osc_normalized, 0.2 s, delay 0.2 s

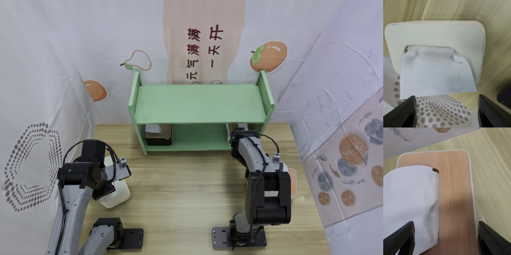R 199 -345 134, -18 -68 -71, -95 31 -6, 63. L 156 258 190, 27 17 -95, -83 -46 -31, 59. Camera -135 -37 951, 57 -2 -82, -2 -100 1

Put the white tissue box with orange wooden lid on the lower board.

[-0.002, -0.002, 0.003, 0.002, 0.001, 0.003, -0.30, 0.005, 0.000, 0.003, 0.003, 0.004, 0.004, -0.21]
